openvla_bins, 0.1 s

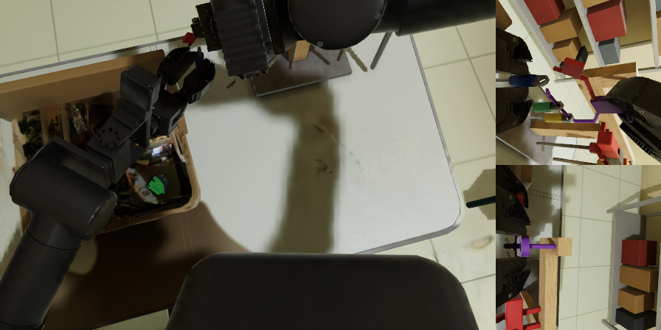R -34 -229 584, -12 -38 92, 97 -26 2, 26. L -91 -192 690, 46 -72 52, 85 53 -2, 15. Camera 780, 0 -23 -97

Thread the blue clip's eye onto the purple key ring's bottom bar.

128 128 128 128 128 128 1 128 128 128 128 128 128 0
